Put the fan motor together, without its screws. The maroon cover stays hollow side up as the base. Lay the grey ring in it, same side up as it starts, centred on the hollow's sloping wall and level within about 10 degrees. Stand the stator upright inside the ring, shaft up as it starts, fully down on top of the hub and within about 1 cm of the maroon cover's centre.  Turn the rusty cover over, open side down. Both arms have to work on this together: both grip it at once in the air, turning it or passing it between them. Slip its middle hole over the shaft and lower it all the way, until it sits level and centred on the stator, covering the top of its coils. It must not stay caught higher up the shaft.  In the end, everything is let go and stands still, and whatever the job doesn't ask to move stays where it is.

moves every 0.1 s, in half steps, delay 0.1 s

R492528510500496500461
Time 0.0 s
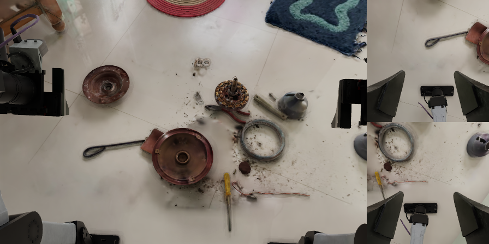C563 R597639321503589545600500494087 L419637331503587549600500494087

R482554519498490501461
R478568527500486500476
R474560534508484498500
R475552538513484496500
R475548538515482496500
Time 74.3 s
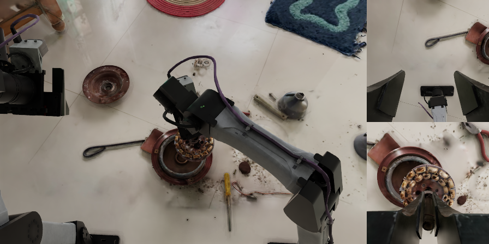C563 R503674334491587548594491533013 L419637331503587549600500494087

R475462470504454507490
R477462471502456506490
R477464469502456506490
R476466467502456506490
R477466469502460508490
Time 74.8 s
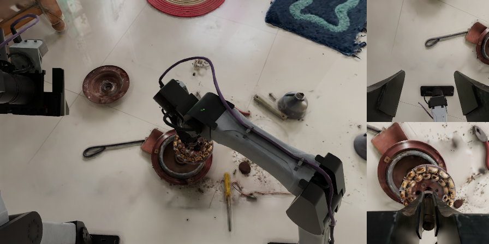C563 R501675332484588544586491550013 L419637331503587549600500494087

R479464470502464508490
R482460474503470510490
R483456478503476510490
R486456479505478509490
R486456479503480510490
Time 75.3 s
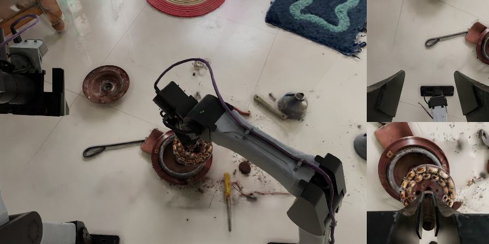C563 R501676331482589542583491556013 L419637331503587549600500494087

R486456479503480510490
R486456479503480512490
R486456479503480512490
R486456479503482512490
R486456479503482510490
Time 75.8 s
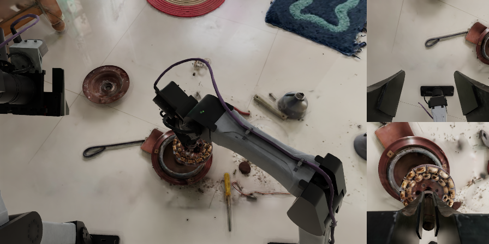C563 R500676331481589542582491556013 L419637331503587549600500494087

R486458479503482510490
R486458479503482510490
R486458479503482510490
R486458479503482510490
R486458479503482510490
R488460480503484510490
R492468486502488508490
R496484493501494504490
hold
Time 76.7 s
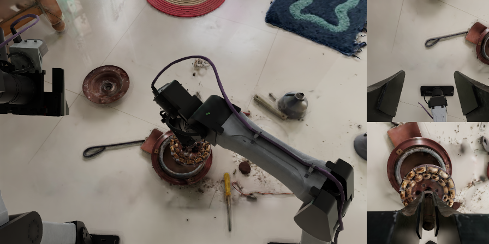C563 R499670328474587542579493562013 L419637331503587549600500494087

R498506501
R498506501
R498506501
R498506501
R498506501
R498506501
R498506501
R498506501
R498506501
R498514501
R496520501
R496528501
R494536500
R492538500
R490534503
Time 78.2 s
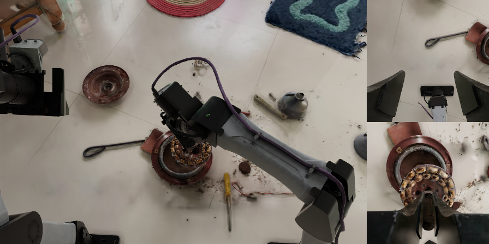C563 R500673327475588541578493562013 L419637331503587549600500494087

R487524506
R486524508
R488524508
R489526507
R491520505
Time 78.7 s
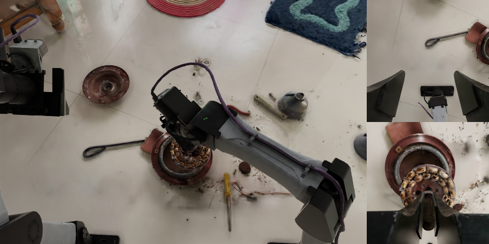C563 R499676327475588541578493563013 L419637331503587549600500494087

R493514506
R491510507
R493510506
R493510506
R493510504
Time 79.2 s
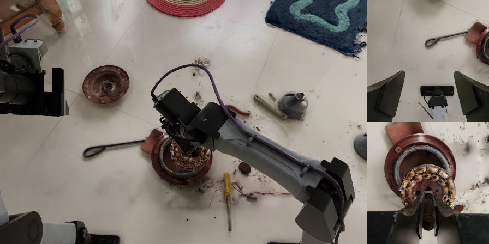C563 R499677327475588541578493563013 L419637331503587549600500494087

R493510504
R493510506
R493510506
R493510506
R493510506
R493510506
R495510505
R497510503
R499508502
R499506502
R499504502
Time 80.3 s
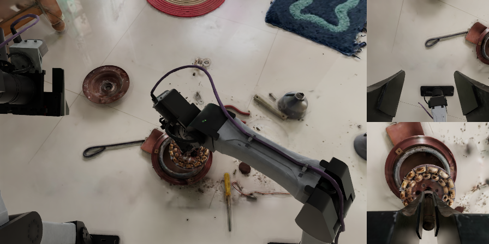C563 R498678328474587542578493563013 L419637331503587549600500494087

R498504501
R498504501
R500504500
R499504502
R498504501
R498504501
R499504502
R499504502
R501504502
R499504502
R498504501
R498504501
R501504502
R500504500
R498504501
R500504500
R499504502
R499504502
R498504501
hold
R499504502
R501504502
R499504502
R498504501
R498504501
R501504502
hold
R498504501
R499504502
R499504502
hold
R499504502
R498504501
R500504500
hold
R500504500
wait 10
R491502505501500504490
R482504509503500510490
R480502510503500510490
R475502509501500512490
R474500509501498512490
R472502510501498512490
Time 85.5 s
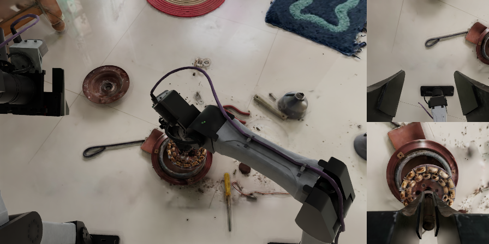C563 R496679328472586543578495562013 L419637331503587549600500494087

R475504507501498510490
R481510505500498508490
R483518505500498506490
R484522502498498507490
R484514502498498507490
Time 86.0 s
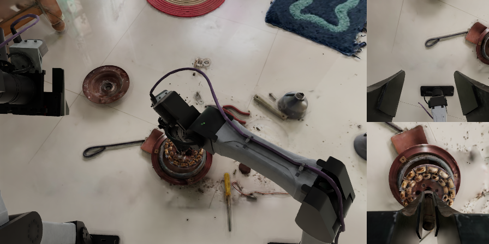C563 R495680329470585543578496562013 L419637331503587549600500494087

R483506505500498508490
R481500507500498508490
R481498507502498508490
R483498507500498508490
R485498506500498506490
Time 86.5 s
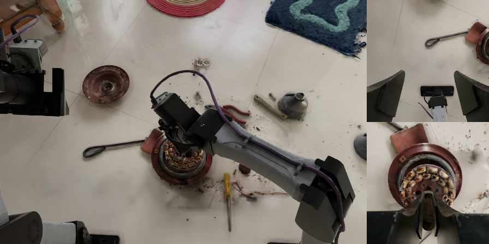C563 R495681329469585543578497562013 L419637331503587549600500494087

R485500504500498506490
R485500504500498506490
R485500504500498506490
R487500504500498506490
R487500504500498506490
R487500506
R489500505
R489500505
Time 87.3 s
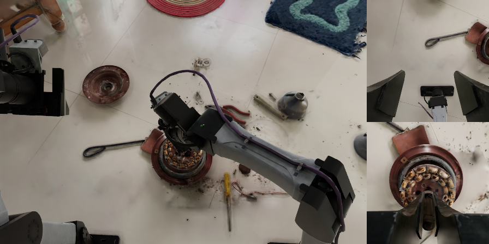C563 R494681329468584543578498562013 L419637331503587549600500494087

R489500505
R491500505
R491500505
R489500505
R489500505
R489500505
R489500505
R489500505
R491500505
R491500505
R493500504
R495502505
R497502505
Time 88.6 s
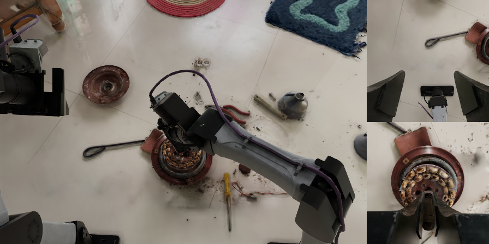C563 R493681329466584543578499563013 L419637331503587549600500494087

R497502505
R497502505
R497502505
R497502505
R497502505
R497502505
R497502505
R497502503
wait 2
R501496502
R501496502
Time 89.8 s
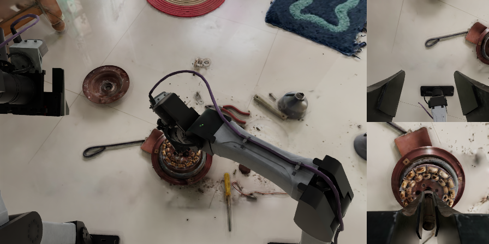C563 R493682329466584543578499563013 L419637331503587549600500494087

R499506502499502498490 L503516510503488489460
R499514502497500497490 L504532522507478479460
R499524502496502495490 L508546531510468470469
R501526502496502495490 L509540541518462466492
R501514502 L511528547525460464495
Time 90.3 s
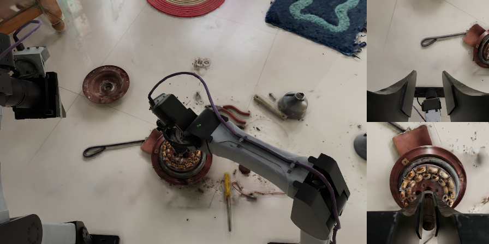C563 R493685329468585541578498563013 L419647332506588547599490506042

R502504501 L512524553527460462500
R502504499 L511522555529458461500
R504504499 L512524557527458462500
R506510498496500495490 L511524555527458462500
R507518496496500493490 L510520558529458461500
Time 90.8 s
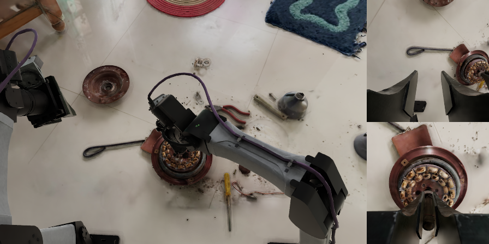C563 R492685329468585541578499563013 L421657338511583555591469529041

R511526493493500491490 L507520556529458461500
R514532490491500490490 L508516558529458461500
R514532490491500490490 L508516558529458463500
R514532490491500490490 L508514558529458463500
R512532491491500490490 L506514559529458463500
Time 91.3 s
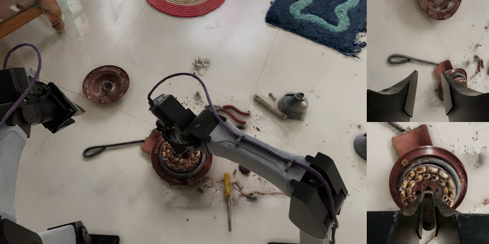C563 R492685329468585541578499563013 L423668344512577562574451546041

R512530491493500489490 L506510561531458462500
R511530489493500489490 L506510561531458462500
R512530491493500489490 L506510561531458462500
R514530490493500489490 L504508561531456462500
R514530490493500489490 L502508562529456463500
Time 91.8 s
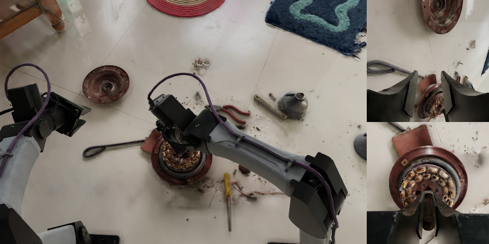C563 R492685329468585541578499563013 L424679351510569572544432559041

R514530490493500489490 L502514562527456463500
R514530492493500489490 L499520563525456464500
R514530490493500489490 L497532563523454465500
R512530491493500489490 L495538566523454465500
R512530491493500489490 L492550585524462473500
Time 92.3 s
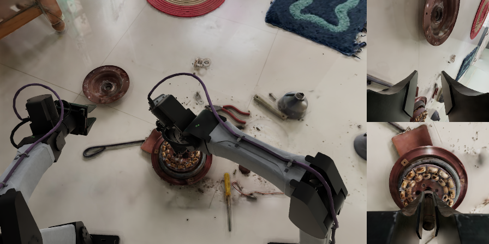C563 R492685329468585541578499563013 L426688358506562578513422561041

R512530491493500489490 L488560601523468479500
R514530492493500489490 L487534582522478488500
R514530490493500489490 L489496557521486494500
R512528491493500489490 L488458541525490499500
R512528491493500489490 L493458533521494502500
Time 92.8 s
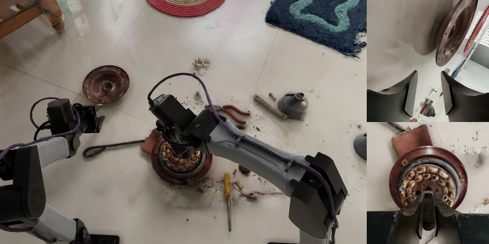C563 R492685329468585541578499563013 L426700367502560580499420560041

R512524492493500491490 L492468525517494502500
R511520493494500493490 L493472521513496501500
R509518495496500493490 L495476518513496501500
R507514496496500495490 L497476518511496501500
R507514496496500495490 L497476518511496501500
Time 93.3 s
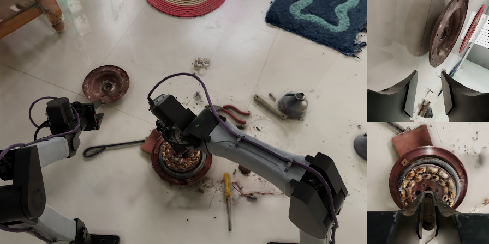C563 R492685329468585541578499563013 L426699368501558581499419558041

R507516496496500495490 L497478518511496501500
R507514496496500495490 L497478518511496501500
R507514496496500495490 L497478518511496501500
R507514496496500495490 L496478516511496501500
R507516496496500495490 L497478518511496501500
R507516496496500495490 L496480516509498502500
R507514496496500495490 L495482514509498502500
R507514496496500495490 L497484511509498502500
R507514496496500495490 L497482513509498502500
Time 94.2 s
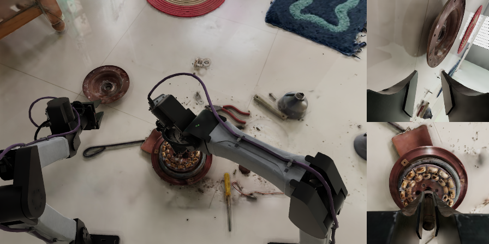C563 R492685330468585541578499563013 L426698369500557582499418557041

R507514496496500495490 L497484511506498500500
R507514496496500495490 L497486511506498500500
R507514496496500495490 L497486511506498500500
R507514496496500495490 L497486511506498500500
R507514496496500495490 L497486511506498500500
R507514496496500495490 L497486511506498500500
R507514496496500495490 L496486509
R507514496496500495490 L498488509
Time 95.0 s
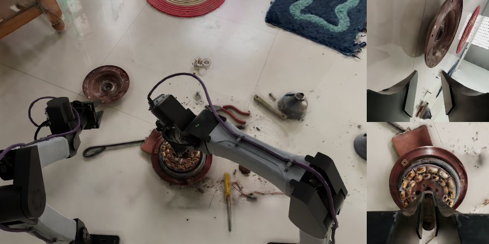C563 R492685330468585541578499563013 L425697369500556583498417556041

R507512496496500495490 L498492507
R507512494496500495490 L500492506
R507512494 L499494504
R507512494 L499494504
R507512496 L499494504
R507512496 L499494504
R507512496 L499494504
R507512496 L499494504
R507512496 L499494504
R507512496 L499494504
R507512494 L499496504
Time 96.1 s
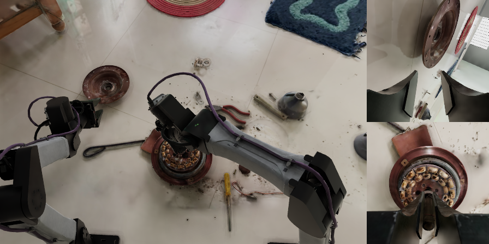C563 R492685330468586541578498563013 L425697370499555584498416555041

R507512494
R507512494
R507512496
R507512496
R507512496497502497536
R507512494497500497536
R509512493497500497528
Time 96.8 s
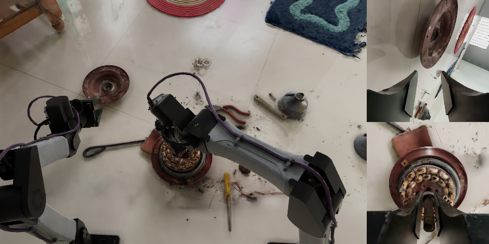C563 R492686330468585541578498563033 L425696370499554584498416554041

R512508491
R512504491
R512504491
R513504488496500495500
R513506488496500495500
R513504488496500495500
R514506490496500495500
R514504490496500495500
R514504490496500495500
R514504490496500495500
R514504490496500495500
R514504490496500495500
R514504490496502495500
R514504490496502495500
R514504490496500495500
R514504490496500495500
R514504490
R521478480496500495500 L502516514
R529450469496500495500 L505530528
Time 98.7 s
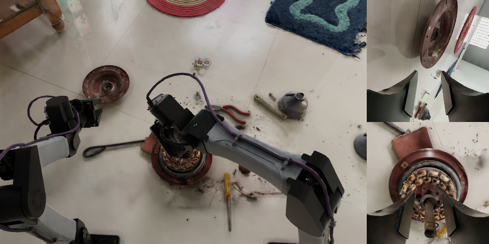C563 R491686330468585541578498563048 L425696371499554584498416554041

R529448469 L505528526
R530420465 L505528528
R531398460 L503522532
R527404462 L500516531
R530396473 L500512523
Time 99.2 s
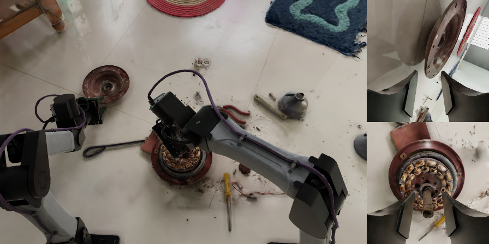C563 R494680328471587540578497563048 L426703376500555583499417555041

R537398484 L498506517
R540398489 L499504519
R542408503511490503512 L501506510
R545428514522480504512 L501506504
R543446519531472508508 L500504500
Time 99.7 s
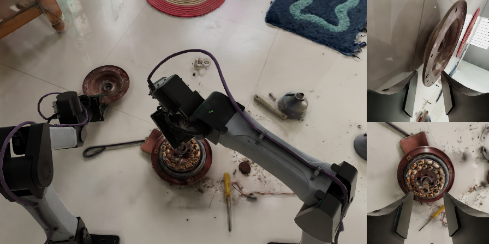C563 R496664329467584544577497564056 L426704380499554584499416554041

R528448526539466514500 L499504498
R508446531545462521500 L499504498
R496442536548460524500 L499506498
R490440540551458527500 L499506498
R486436541554458529500 L499504498
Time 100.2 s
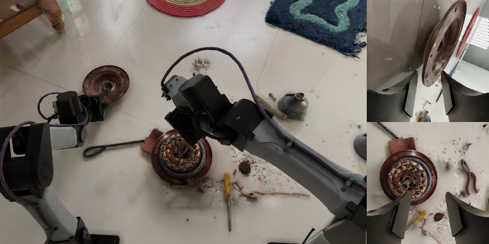C563 R503662335456572553564484575060 L426704380499554584499416554041

R486432539555458528500 L499506498
R483426538556456530500 L499506498
R483422536558456530500 L501506498
R484422533558456530500 L499506498
R484420531560454529500 L499504498
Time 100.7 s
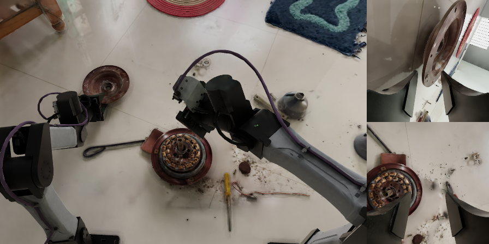C563 R505660343440555558552472581060 L426704380499554584499416554041

R483418528560454531500 L499504498
R477420521562454531500 L499506498
R472420512562452531500 L499506498
R465422501562454529500 L499506498
R464430497557458526500 L501506498
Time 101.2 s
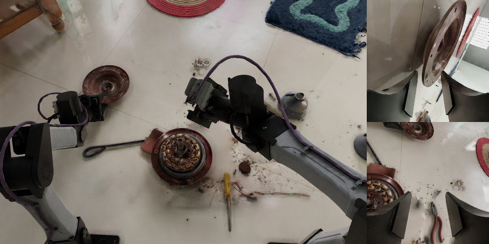C563 R503656350421529554538455581060 L426704380499554584499416554041

R465444495550464522500 L499504498
R467460494545466519500 L499504498
R472474495540470516500 L499504498
R475480492537470515500 L501504498
R481478491532474512500 L501504498
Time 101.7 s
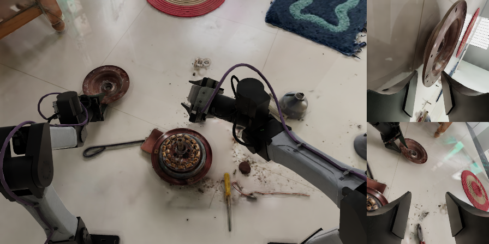C563 R498652352411511545531441575060 L426704380499554584499416554041

R486476487525480510500 L499504498
R492478486519486507500 L499504498
R496484485514488505500 L501504498
R498492486509490504500 L501504498
R500496485507492502500 L499504498
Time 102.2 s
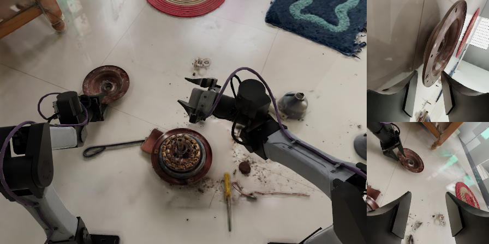C563 R497649352409504541529436571060 L426704380499554584499416554041

R501500487506492500500 L501504498
R501502487504494501500 L501504498
R501502487504494501500 L499504498
R501502487504494501500 L499504498
R501500487504494501500 L499504498
R501500487504494501500 L499504498
R501500487504494501500 L499504498
R501500487504494501500 L501504498
R501500487504494501500
R501498489504494501500
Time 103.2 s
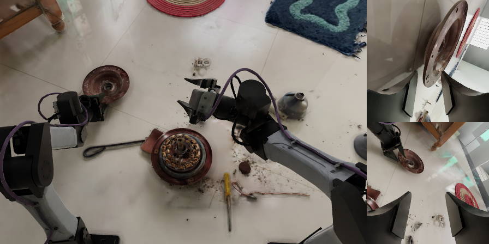C563 R497650352408504540528436571060 L426705380499554584499416554041

R500492492505496503500
R501490496
R501492498
R501492498
R501494498
